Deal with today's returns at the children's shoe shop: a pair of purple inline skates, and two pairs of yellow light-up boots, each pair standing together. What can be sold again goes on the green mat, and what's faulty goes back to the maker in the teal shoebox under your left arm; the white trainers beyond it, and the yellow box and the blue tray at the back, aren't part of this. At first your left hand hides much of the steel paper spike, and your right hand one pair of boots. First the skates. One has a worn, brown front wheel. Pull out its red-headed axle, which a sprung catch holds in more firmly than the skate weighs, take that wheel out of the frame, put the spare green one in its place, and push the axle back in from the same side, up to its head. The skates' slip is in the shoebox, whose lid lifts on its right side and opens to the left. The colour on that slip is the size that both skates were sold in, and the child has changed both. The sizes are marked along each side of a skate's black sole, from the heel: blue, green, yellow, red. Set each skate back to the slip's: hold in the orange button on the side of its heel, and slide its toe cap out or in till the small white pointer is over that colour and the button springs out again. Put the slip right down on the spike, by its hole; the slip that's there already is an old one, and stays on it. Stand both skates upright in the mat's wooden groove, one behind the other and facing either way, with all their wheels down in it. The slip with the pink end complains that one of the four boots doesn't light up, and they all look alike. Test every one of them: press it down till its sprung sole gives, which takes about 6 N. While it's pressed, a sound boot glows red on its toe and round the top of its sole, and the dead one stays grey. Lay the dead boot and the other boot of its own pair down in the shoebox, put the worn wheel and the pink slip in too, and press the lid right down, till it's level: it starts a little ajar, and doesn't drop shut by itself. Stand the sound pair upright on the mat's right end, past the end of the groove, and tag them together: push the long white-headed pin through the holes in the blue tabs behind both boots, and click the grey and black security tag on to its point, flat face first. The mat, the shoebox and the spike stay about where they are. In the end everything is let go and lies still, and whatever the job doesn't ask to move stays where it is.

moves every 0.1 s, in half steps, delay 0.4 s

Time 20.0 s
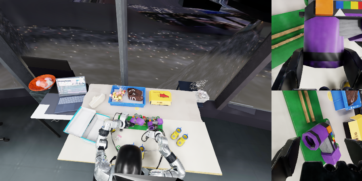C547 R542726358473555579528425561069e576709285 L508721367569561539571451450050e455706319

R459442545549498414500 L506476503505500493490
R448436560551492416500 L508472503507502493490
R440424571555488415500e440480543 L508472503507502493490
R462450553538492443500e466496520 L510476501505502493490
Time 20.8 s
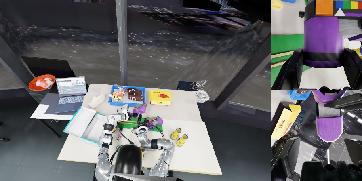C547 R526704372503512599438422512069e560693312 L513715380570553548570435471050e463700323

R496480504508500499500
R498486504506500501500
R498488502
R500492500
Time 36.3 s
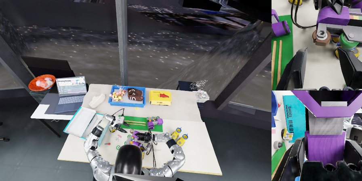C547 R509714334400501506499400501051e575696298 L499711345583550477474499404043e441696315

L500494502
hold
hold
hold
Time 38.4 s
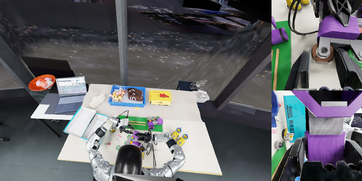C547 R509714334400502506499400501051e575696298 L508713343585548476473500404031e443698316

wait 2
L475504511500498502490
L452504521500496502490
L418510537496476502490
L397514550494458505490
L382514558492440505490
R500512498499500494490 L384496563496434500490
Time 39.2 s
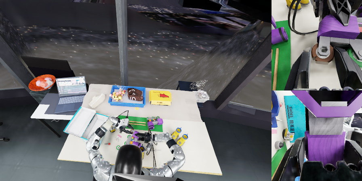C547 R509714334400502506498400502051e575696298 L507714344585548476473500404031e442698315

R500510498 L377496566496426500490
R500508498 L375498566496424500490e465472458
R502506498 L375498572498424500490
R502504500 L376500576498424500490
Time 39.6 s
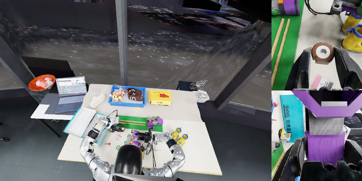C547 R509713335400499506501400501051e575696298 L487720352585553496500492400031e435697309

L376508582498426500490
L373504589500424502490
L396522578498432504490
L420546559495442507490
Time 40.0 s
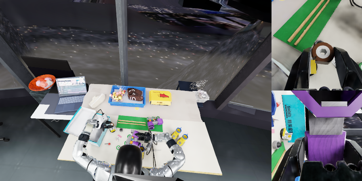C547 R509713334400500506500400501051e575696298 L465723362576557531544489411031e429694303

L465580528487460508490
L499598508483472506490
L518596498480484502490
L522582500480492500490
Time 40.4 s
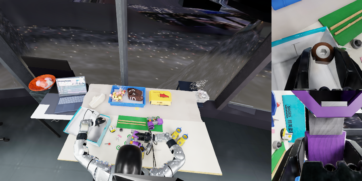C547 R509713334400501506500400501051e575696298 L446728375556560558577487438031e431695305

L510544503490496501490
L498514504
L495490507504500502514
L497488508504502502513
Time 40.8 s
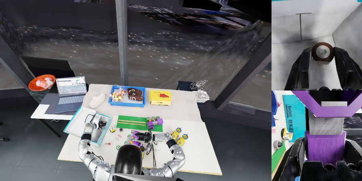C547 R509714334400501506499400501051e575696298 L446746376545569557587483453031e434701307

L497488508504502502512
L499486508
L503490506
L502492504
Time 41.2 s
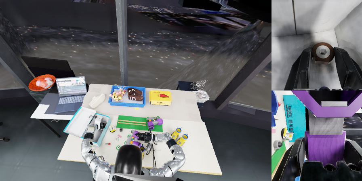C547 R510714334400501506499400501051e575696298 L446751376544572554587481455037e437703309

L498496504
L498496502
hold
hold
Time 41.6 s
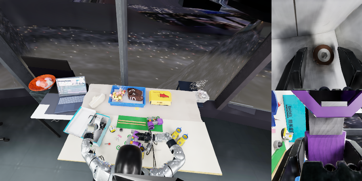C547 R510714334400501506499400501051e575696298 L446750376544571555587482454043e437702309

hold
L494454499516496496500
L488406497530494495500
L501364508528494485500
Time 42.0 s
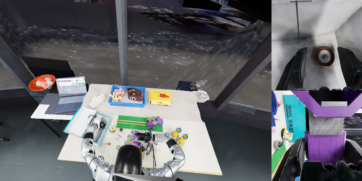C547 R510714334400501506499400501051e575696298 L446749377544571556587482454043e436702309

L525348521517498476500
L532372513504494479500
L532396496496492484500
L556444458498490500500
L573472431505488511500
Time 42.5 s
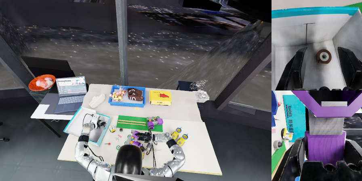C547 R509714334400501506499400501051e575696298 L444735377543562565588486455043e430698303

L594490407510490519500
L606480408519492522500
L592492405518504518500e496548464
L579514399514518515500e498550460
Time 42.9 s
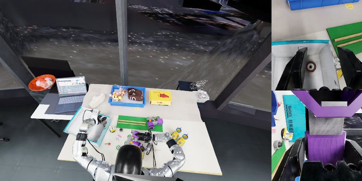C547 R509714334400501506499400501051e575696298 L449721375540561568591483461043e429693302

L547542400507540511500
L531556400503558510500
L515568404501568508500
L514566408503572506500
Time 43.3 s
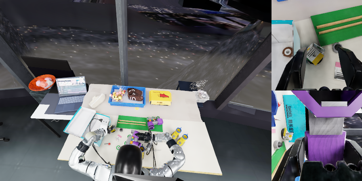C547 R509714334400501506499400501051e575696298 L465723357532562571592497461043e425699292

L514568408505574506500
L517574403502576504500
L511552436502550504500
L505526469500524502500
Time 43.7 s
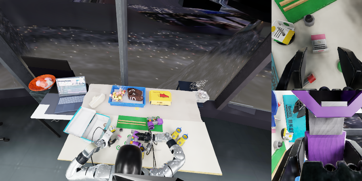C547 R509714334400501506499400501051e575696298 L472736338552566554574498432043e424704279

L501508490
L499506494
L498504496
L498504496
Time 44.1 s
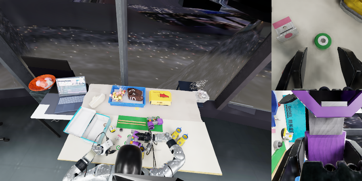C547 R509714334400501506499400501051e575696298 L474745325567566533544500410043e423703270

L496504496
hold
hold
hold
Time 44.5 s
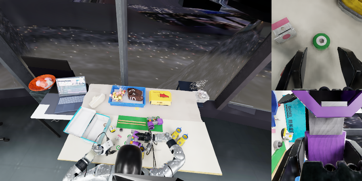C547 R509714334400501506499400501051e575696298 L474746324568567531543500409043e423703270

hold
hold
L519520510
L538540520
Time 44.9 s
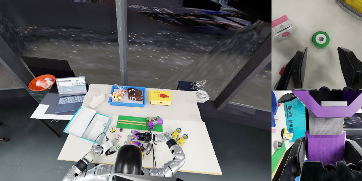C547 R509714334400501506499400501051e575696298 L474746324567567531543499410043e423704271

L540546516
L526544501494500503500
L511528495
L506514495
L502506496498500500460
L502502498498500500460
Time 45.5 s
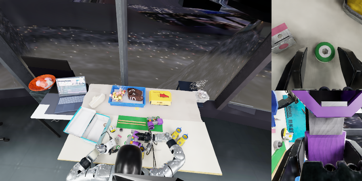C547 R509714334400501506499400501051e575696298 L480750328568565532543500410043e425708275

L502502498500500500469
L502502498500502500469
L502502498500502500469
hold
